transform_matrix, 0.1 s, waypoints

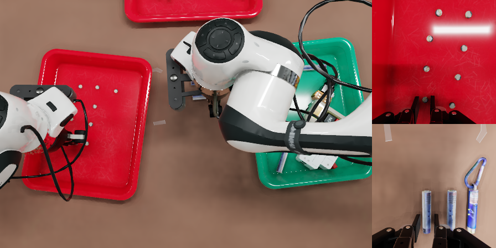R 494 -67 13, -1 -1 -100, 100 5 -1, 24. L 392 274 17, 0 0 -100, -2 -100 0, 21. Camera 307 -18 865, 14 2 -99, -2 -100 -2
right matrix: -0.052 0.999 -0.008 0.494 0.999 0.052 -0.011 -0.067 -0.010 -0.008 -1.000 0.013; gripper: 0.024
left matrix: 1.000 -0.017 -0.001 0.392 -0.017 -1.000 -0.004 0.274 -0.001 0.004 -1.000 0.017; gripper: 0.021

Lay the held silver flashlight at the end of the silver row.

right matrix: -0.055 0.998 -0.004 0.493 0.998 0.055 -0.002 -0.063 -0.002 -0.004 -1.000 0.018
left matrix: 1.000 -0.015 0.000 0.392 -0.015 -1.000 -0.006 0.274 0.000 0.006 -1.000 0.017
